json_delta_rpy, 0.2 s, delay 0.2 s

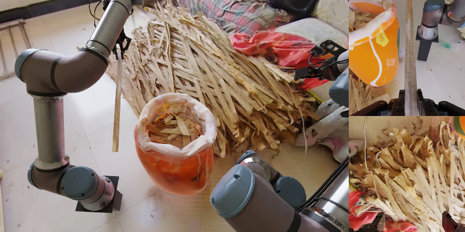R 379 -442 745, 51 1 -86, -4 100 -1, 88. L 573 335 628, -60 -10 -79, -16 99 0, 21. Camera -150 50 1265, 53 0 -85, 5 -100 2

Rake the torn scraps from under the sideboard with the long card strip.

{"left": {"position": {"x": 12.6, "y": 35.0, "z": -46.6}, "rotation": {"roll": 0.4, "pitch": 0.4, "yaw": -3.3}, "grip": 0.00}}
